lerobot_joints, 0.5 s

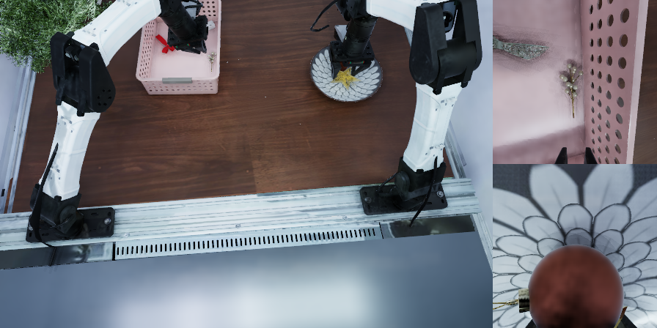R joints 12 119 88 -64 -3 11, 358 -314 37, -9 4 -99, 1 -100 -5, 48. L joints -34 142 137 -69 11 -30, 432 68 88, 11 -31 -95, -12 -95 29, 13. Camera -231 -8 843, 39 -2 -92, -8 -100 -1
{"right_j1.pos": 11.9, "right_j2.pos": 118.7, "right_j3.pos": 88.2, "right_j4.pos": -64.4, "right_j5.pos": -3.2, "right_j6.pos": 11.1, "right_grip.pos": 51, "left_j1.pos": -34.0, "left_j2.pos": 142.3, "left_j3.pos": 136.9, "left_j4.pos": -68.8, "left_j5.pos": 11.3, "left_j6.pos": -29.7, "left_grip.pos": 14}

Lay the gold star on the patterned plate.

{"right_j1.pos": 12.1, "right_j2.pos": 119.6, "right_j3.pos": 86.1, "right_j4.pos": -64.1, "right_j5.pos": -2.8, "right_j6.pos": 11.4, "right_grip.pos": 36, "left_j1.pos": -34.4, "left_j2.pos": 144.9, "left_j3.pos": 140.6, "left_j4.pos": -73.0, "left_j5.pos": 11.5, "left_j6.pos": -30.4, "left_grip.pos": 12}
